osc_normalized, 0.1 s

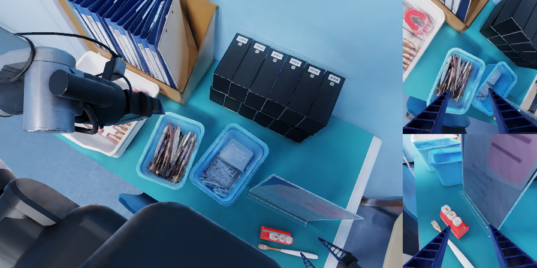R 230 -314 113, 39 81 -42, 91 -42 4, 65. L 298 234 289, 42 -15 -89, 53 -76 38, 65. Camera 150 0 867, 27 16 -95, 50 -87 0

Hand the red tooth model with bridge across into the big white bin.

[-0.005, 0.005, -0.020, -0.015, 0.005, 0.041, -0.24, -0.006, -0.032, 0.017, -0.027, 0.035, 0.039, -0.24]
